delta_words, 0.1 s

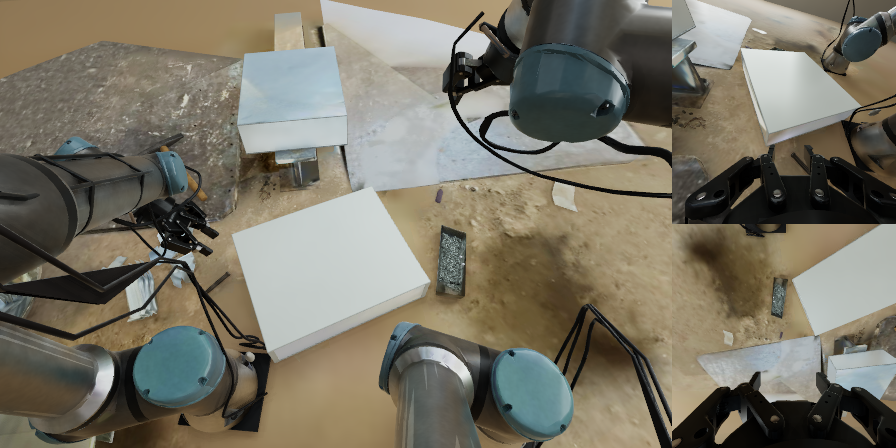R 221 333 468, 6 87 48, -100 1 10, 87. L -312 665 426, 62 77 -15, 1 -20 -98, 50. Camera 766, -3 81 58, 100 3 0

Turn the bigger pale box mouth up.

R open 1 L right 47 up 7 near 69 tipnear 13 ccw 12 tipright 8 open 1
